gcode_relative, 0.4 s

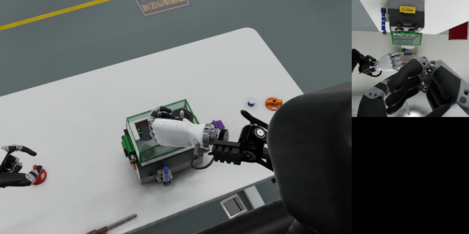R 457 0 195, 66 -3 -75, 2 100 -2, 28, tips -68 113 186, -76 166 204, -73 119 151, -92 124 140, -112 129 130. L 439 322 243, 15 -95 -28, 99 15 -1, 32, tips 49 112 185, 52 180 196, 53 126 143, 74 131 135, 94 134 126. Camera -26 173 968, 51 -22 -83, -39 -92 0

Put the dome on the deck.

T1 G91 G1 X-0.3 Y0.1 Z-7.3 A0.0 B0.0 C0.0 S0.0
T2 G91 G1 X0.0 Y0.0 Z0.0 A0.0 B0.0 C0.0 S36.5
